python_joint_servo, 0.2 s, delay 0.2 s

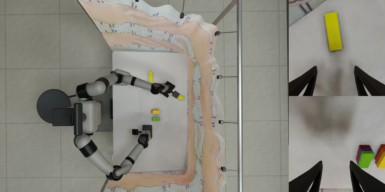R joints -69 45 -92 -97 -54 -25 -43, 390 -132 95, 17 1 -99, -2 100 0, 43. L joints -14 17 -16 -98 -18 67 -43, 555 163 69, 39 -23 -89, -57 -82 -4, 59. Camera 373 119 1991, -1 1 -100, 100 0 -1
right.servo_j([-1.212, 0.777, -1.610, -1.685, -0.937, -0.443, -0.747])
right.gripper.move(0.043)
left.servo_j([-0.252, 0.300, -0.287, -1.708, -0.314, 1.171, -0.758])
left.gripper.move(0.059)

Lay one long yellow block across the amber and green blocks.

right.servo_j([-1.239, 0.813, -1.591, -1.625, -0.881, -0.593, -0.722])
right.gripper.move(0.044)
left.servo_j([-0.195, 0.168, -0.190, -1.633, -0.317, 1.069, -0.654])
